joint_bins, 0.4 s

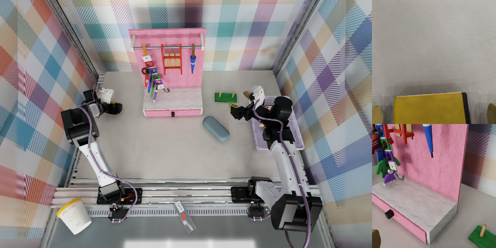R joints -5 56 44 -2 -45 -10, 324 -218 302, 76 63 -18, 64 -77 0, 81. L joints 21 124 76 -2 25 28, 510 421 18, 68 -20 -71, -28 -96 0, 74. Camera -161 1 954, 50 0 -87, -1 -100 -1

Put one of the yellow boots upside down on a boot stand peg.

128 128 128 128 128 128 225 128 128 128 128 128 128 204
